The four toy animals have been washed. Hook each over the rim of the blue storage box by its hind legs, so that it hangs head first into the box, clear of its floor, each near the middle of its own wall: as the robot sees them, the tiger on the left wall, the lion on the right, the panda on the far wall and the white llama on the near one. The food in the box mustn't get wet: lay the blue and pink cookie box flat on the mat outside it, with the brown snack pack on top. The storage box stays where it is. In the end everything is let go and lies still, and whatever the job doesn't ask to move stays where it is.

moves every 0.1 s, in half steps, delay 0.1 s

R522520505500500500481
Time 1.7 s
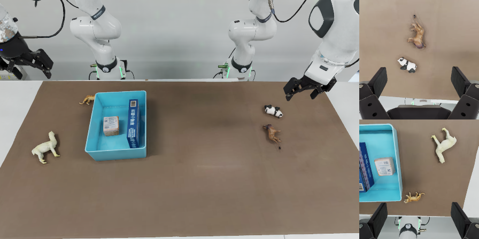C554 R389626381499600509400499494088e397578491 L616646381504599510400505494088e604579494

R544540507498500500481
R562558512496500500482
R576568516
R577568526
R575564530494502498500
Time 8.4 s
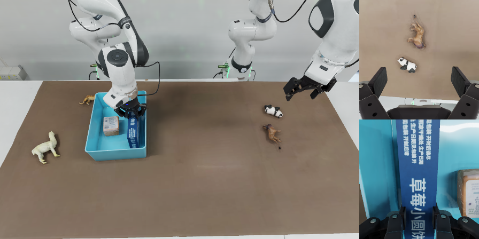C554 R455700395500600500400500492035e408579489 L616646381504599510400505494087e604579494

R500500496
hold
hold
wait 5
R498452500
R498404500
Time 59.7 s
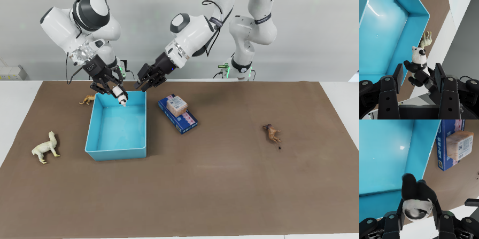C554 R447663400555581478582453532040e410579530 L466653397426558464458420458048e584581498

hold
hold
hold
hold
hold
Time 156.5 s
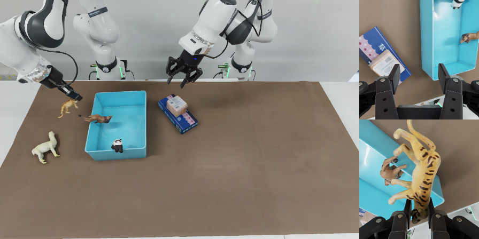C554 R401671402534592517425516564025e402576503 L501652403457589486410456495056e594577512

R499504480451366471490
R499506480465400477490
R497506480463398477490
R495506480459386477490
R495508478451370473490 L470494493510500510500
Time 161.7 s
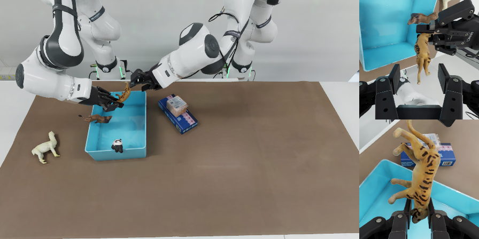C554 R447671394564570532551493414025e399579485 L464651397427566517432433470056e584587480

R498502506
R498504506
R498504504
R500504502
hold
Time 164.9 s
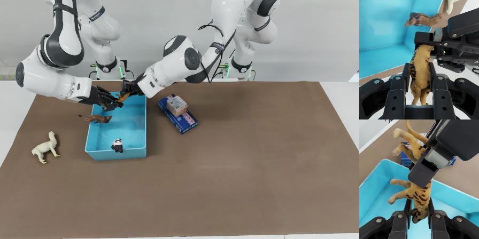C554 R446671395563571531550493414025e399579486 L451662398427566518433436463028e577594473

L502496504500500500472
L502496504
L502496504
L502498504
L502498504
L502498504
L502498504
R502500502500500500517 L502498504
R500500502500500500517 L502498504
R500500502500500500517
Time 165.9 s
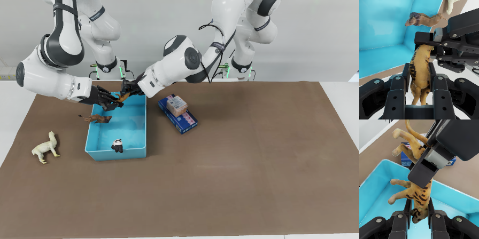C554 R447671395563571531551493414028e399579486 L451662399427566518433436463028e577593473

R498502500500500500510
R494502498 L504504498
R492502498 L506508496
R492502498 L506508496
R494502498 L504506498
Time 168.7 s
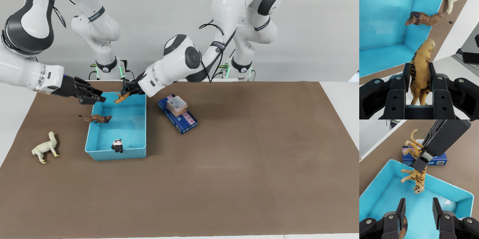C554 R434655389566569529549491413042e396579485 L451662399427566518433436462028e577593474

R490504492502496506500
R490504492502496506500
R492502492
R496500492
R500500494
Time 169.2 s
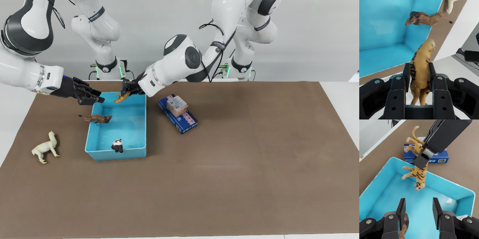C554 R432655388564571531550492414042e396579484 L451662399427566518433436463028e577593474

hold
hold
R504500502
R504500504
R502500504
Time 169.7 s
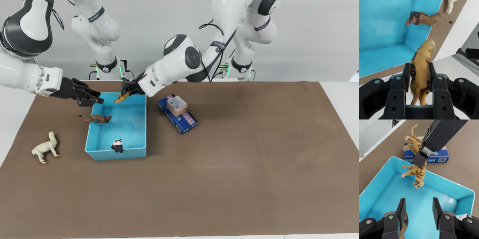C554 R432655387564571531551493414042e396580483 L451662399427566518433436463028e577593474

hold
hold
hold
R474516499498504510517 L504508496492504496490
R450534495497508520517 L508514492482508492490
R430548490495512526516 L512520490474510487490
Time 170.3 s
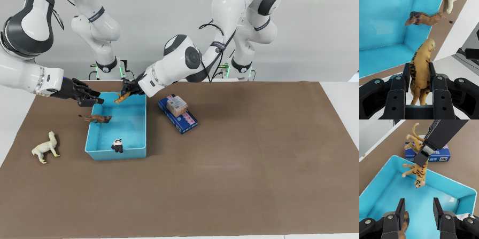C554 R431657388561572532551494414050e396580483 L451662399427566518433435464028e577593474

R442540491496510520500 L512520490476508485490
R438544494494510520500 L514524488474508483490
R432550494491512524500 L514526486470508481490
R422556494491514528500 L516528482467510479490
R440544500493512522500 L514524484470508483490
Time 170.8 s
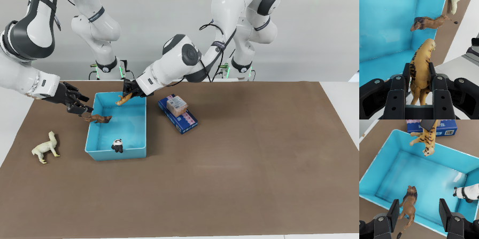C554 R418665384550582527547500412059e395580483 L453664398432572516427436477028e577593474

R438542502491512522500 L514522484470508483490
R432544502489512524500 L518524484468510481490
R422550500489514528500 L520526485467510479490
R438540506491512522500 L518520486472508481490
R462524511511552520500 L514512490450542489490
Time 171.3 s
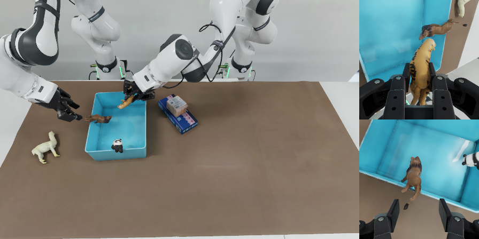C554 R406674382537590520541504409059e395580483 L454668397439578510421439492028e576593474

R480510513527588521500 L512506490428576496490
R488504512524578517500 L510504490440564498490
R490502512530592519500 L508502492434576500490
R492502512537610523500 L510502492424592500490
R492504512543624525500 L508502492412610502490
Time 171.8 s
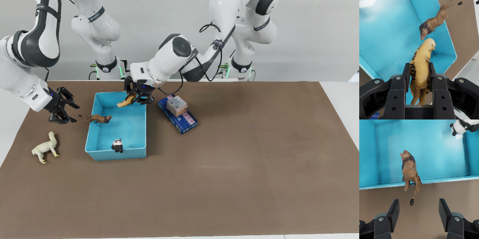C554 R403675382535592519493522403059e395580484 L455669397441580508430444545028e576593474

R492504512532596519500 L508504490434578500490
R494502512534600519500 L506506490432580502490
R468520507519574522500 L508514486444560495490
R444536503505552526500 L512520484450544487490
R426552500495530528500 L514524482460526481490
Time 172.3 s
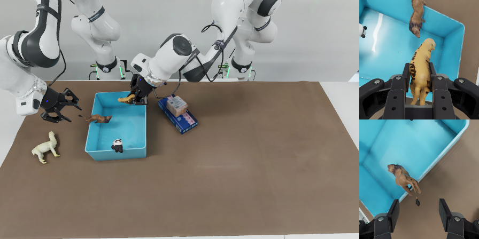C554 R401676382532593517434535433059e395580484 L456669397443582507471471591028e578593473

R440544504494518520500 L508518484470516485490
R438546506492514520500 L508518486472514485490
R432546502489514522500 L508520482470514483490
R426550502487514526500 L510524480469514479490
R440542504490512520500 L508520482472510483490
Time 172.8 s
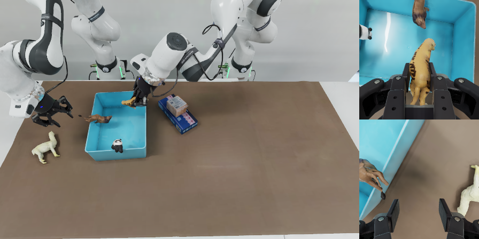C554 R388685379518598511422521441059e395580484 L459673395451587502481487597028e578593473

R446538507490510518500 L506516482474510485490
R450532507492510516500 L506514482476510485490
R454530507492510514500 L506512480478508487490
R458528509492508512500 L506512482480508488490
R464524509494506510500 L504510484482506490490
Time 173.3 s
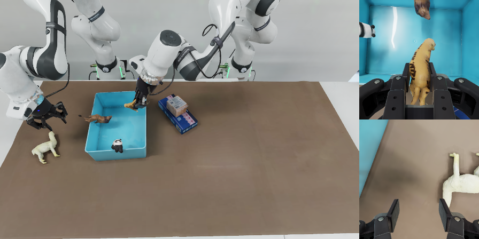C554 R379691378507600505417509445059e394580484 L460675395457590498487497599028e576593474

R468522509494506508500 L504508484482506490490
R472518509496506506500 L502506484484504492490
R474518507496504506500 L502504484484504492490
R474518507496504506500 L502504486484504492490
R474520505496504506500 L502504486484504492490
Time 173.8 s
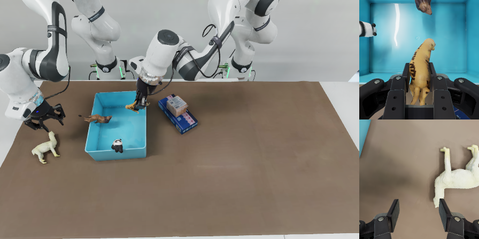C554 R375693378503600503416504446059e394580484 L461677394460592496490501600028e576594474

R478518507496504506500 L500504486486502494490
R484516508496504504500 L500502486488502494490
R488514508 L500502486488502494490
R488512508 L500500486488500496490
R490510508 L498500488488500496490
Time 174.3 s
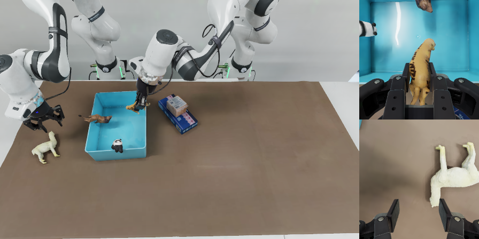C554 R373695378501600501415501447059e394580484 L462677394462592494492503600028e575594474

R490510508 L496498490490500498490
R490508508 L496498494494498498490
R494504508 L500498496
R498500504 L500498496
R500496502 L502496498
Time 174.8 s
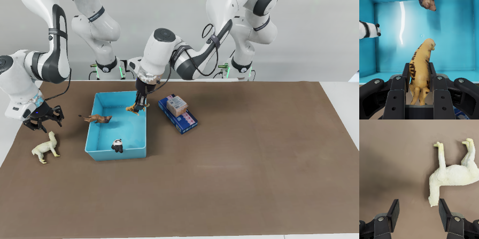C554 R372696378500600500414500448059e394580484 L461678393463593490494508599028e574594474

R502494502
R502494502
R502496502
R502496502
hold
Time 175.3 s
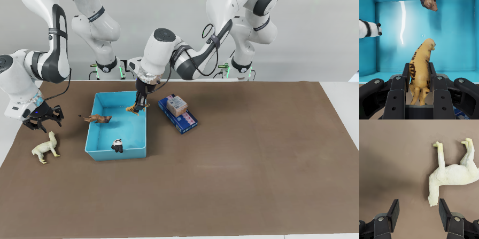C554 R371696378500600500414500448059e394579484 L461678392463593490492508599028e574594474

hold
hold
hold
hold
hold
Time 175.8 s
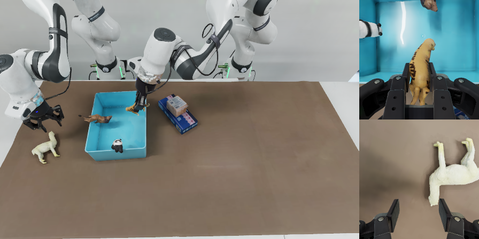C554 R372696379500600500414500448059e394579485 L461677392463592490492508599028e574594475

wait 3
L504528500
L508554500500500496490
L508554500
L504558500500500496490
L500552498
L498552498500500496490
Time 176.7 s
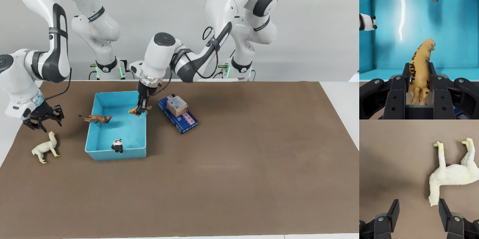C554 R372696379500600500414500448059e394579485 L463683393466594490493508599028e574594474

L498552498500500496490
L494548498498498490490
L492542498498498484490
L488536498501498480490
L486530498503500478490
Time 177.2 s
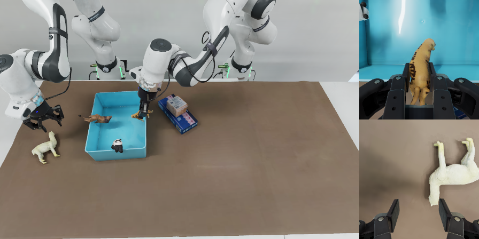C554 R372696379500600500414500448059e394579485 L465690393472596489492509599028e572596472

L484524494503500480490
L484524490502500482490
L484524490502502482490
L484526490502502482490
L482524492502502482490
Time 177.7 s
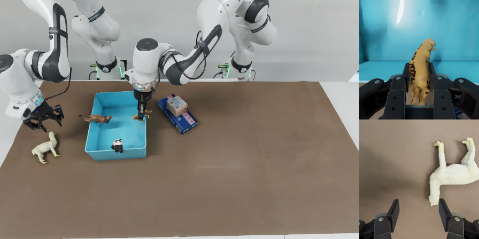C554 R372696379500600500414500448059e394579485 L464693393485598490493509599028e567600471

L482526492503500480490
L484526492503500480490
L484526492503502480490
L484524494502502486490
L486522494502502492490
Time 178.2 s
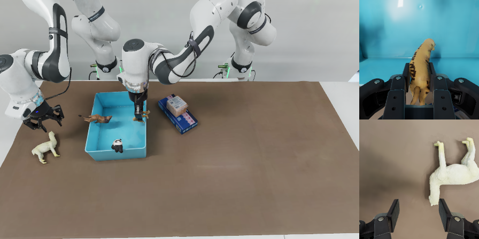C554 R372696379500600500414500448059e394579485 L463694393496599490495510599028e562605470

L488518494
L492514494
L492514496
L492514498
L490512500
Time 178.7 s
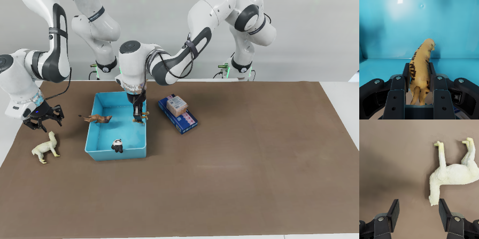C554 R372696379500600500414500448059e394579485 L463696392498600490495510599028e560607469

L490510500
L490508500
L490508500
L490508500
L490508500
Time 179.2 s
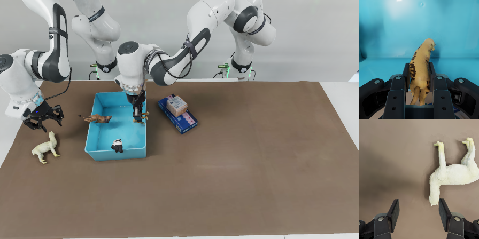C554 R372696379500600500414500448059e394579485 L463696392500600491495509599028e559608469

R472510495 L490508500500502502520
R444520493 L490508500500502502520
R436522490 L490508500500502502520
R444552487 L490508500500502502513
R460580483 L496502498
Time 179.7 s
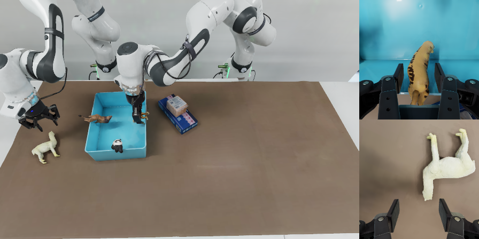C554 R366696380500600500414500449059e393580484 L462697393500600491495509599047e558609468

R477582479 L502496496
R486590482 L506492496
R490590486 L506492498
R492576490 L508464502
R492564492 L508436508
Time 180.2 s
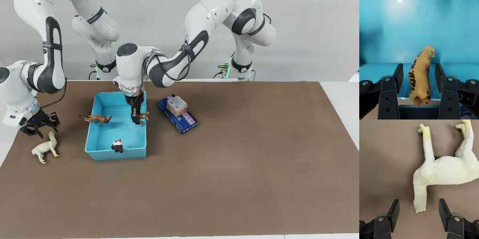C554 R363709378501600501414501449059e390583477 L461697392499600491495509599047e558609468

R494554496 L510410512
R494538496 L514422518
R494528498 L517418522504506498500
R494520498 L521418527504512500500
R494516498 L523422527506514500500
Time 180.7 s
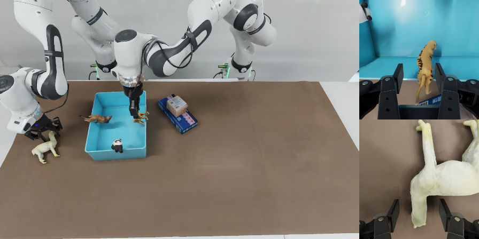C554 R363715378501600501414501449059e389585473 L461685391498599488496512599047e559607470

R494516498 L537418527506524502500
R494516498 L549418527506534504500
R494514500 L549436529508530504500
R498512500500500500460 L565444534508532504500
R500506500500500500460 L575450540506536506500
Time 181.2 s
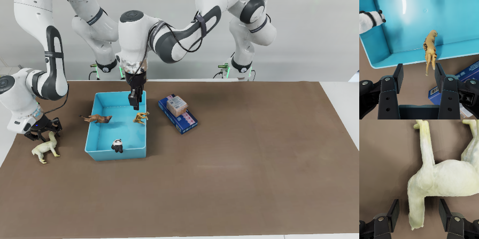C554 R362716378500600500414500449058e388585472 L465669390494599486513515598047e565600473

R504502498500500500460 L569462540506532506500
R504498498500500500460 L573462538502532506500
R504496498500500500476 L573464538502532506500
R502498498500500500479 L567468538502532506500
R500496500500500500479 L551480535502522506500
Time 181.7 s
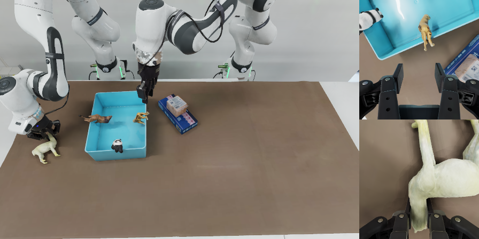C554 R362717378500600500414500448022e388585472 L475660390489599487532516593047e574592478

R498498500500502500479 L545484535502518506500
L537490535502516506500
L535490533504516506500
L533490531504514506500
L529492529504510506500
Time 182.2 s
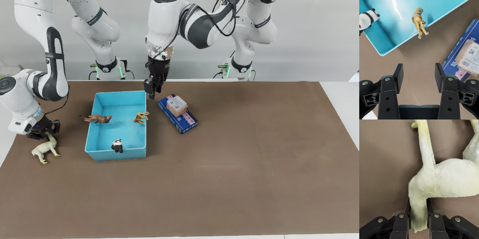C554 R362717378500600500414500448022e388585472 L483655391486598487545518588047e580587483

L525492529502510506500
L523494529502508506500
L523494529504508506500
L521494529504508506500
L517498528504506506500
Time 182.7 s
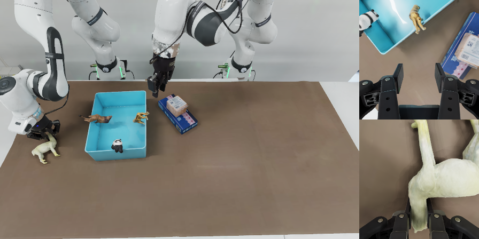C554 R362717378500600500414500448022e388585472 L487652392484598487551520584047e582585486

L513500526504502504500
L509504528504500504500
L507504526506500504500
L507504526506500504500
L507504526506500504500
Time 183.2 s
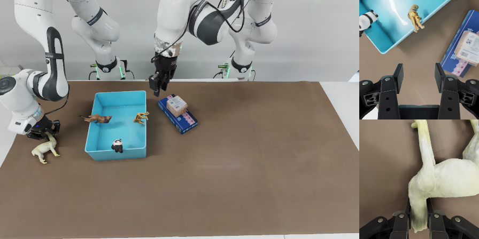C554 R362717378500600500414500449022e388585472 L488652392483598487552520583047e583584487

L507504522
L508502516
L504500508
hold
hold
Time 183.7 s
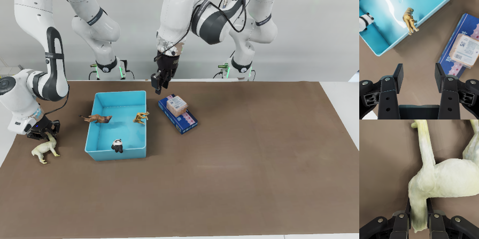C554 R362717378500600500414500449022e388585472 L489652395482598489552519583047e584583489

L496502498
L496502496
L496502496
L496500496
L496500496
L496500496
L496500498
L496500496
L496500496
L496500498
L496500498
L496500496
L496500498
L496500498
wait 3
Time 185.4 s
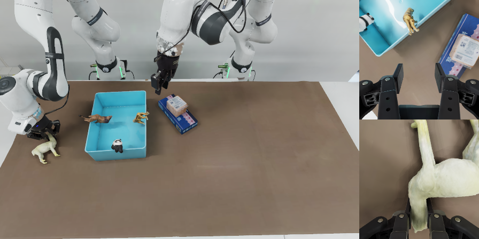C554 R362717378500600500414500449022e388585472 L489652395482598489552519583047e584583489

hold
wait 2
R502470500500504496490
R502440500500508494490
R504412500500510492490
R504426500498508492490
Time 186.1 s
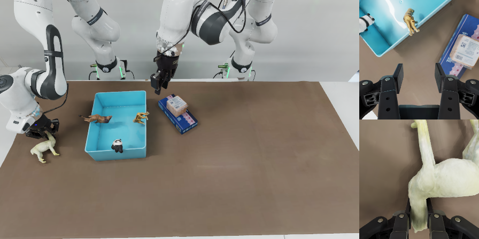C554 R362713378501600501413501450022e389584474 L489652395481598489552519583047e584583489

R510424500500516486490
R514426502500522482490
R516420500503526478490
R516412498503528476490
R518408498503530476490
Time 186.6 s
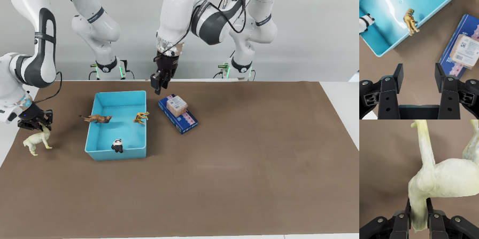C554 R364697378509600503409509460022e391581481 L489652395481598489552519583047e584583489

R520408497503530476490
R524410497505530476490
R528412497507530476490
R530412497507530476490
R542420497507530476490
